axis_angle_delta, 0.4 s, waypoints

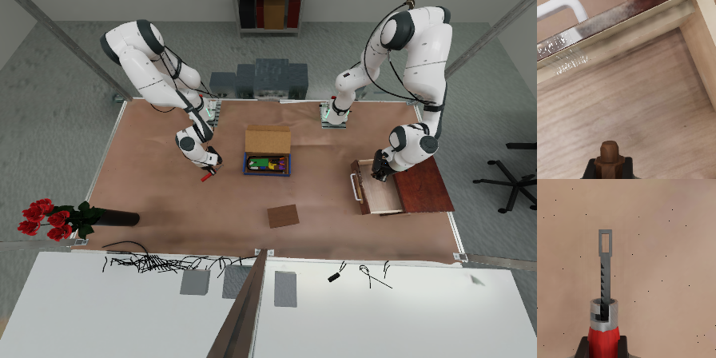R 488 -359 80, 2 0 -100, 73 68 1, 22. L 533 651 177, -1 2 -100, -94 33 1, 20. Camera 854 35 1063, -31 -2 -95, -2 100 -1

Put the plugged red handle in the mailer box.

right position: -0.7 0.0 2.1; rotation: 0.20 0.82 0.54 1.3; gripper: 0.0
left position: 0.4 -0.5 4.4; rotation: -0.97 -0.20 -0.14 1.4; gripper: 0.0
